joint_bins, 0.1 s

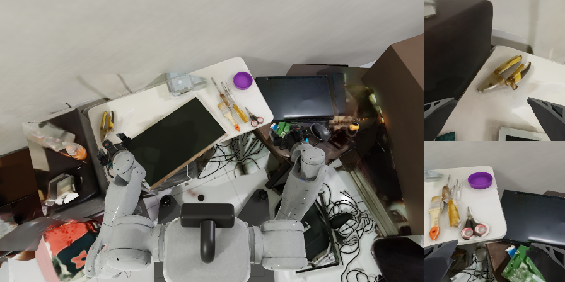R joints -92 -83 117 -118 -25 52 61, 459 -297 133, 78 23 -58, 26 -96 -3, 79. L joints 105 -60 -92 -122 -66 23 69, 401 418 95, 61 54 -58, 71 -70 9, 79. Camera -19 -9 1272, 35 0 -94, 1 -100 0

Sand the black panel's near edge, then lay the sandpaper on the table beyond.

128 128 128 128 128 128 128 255 130 130 129 127 120 126 137 255
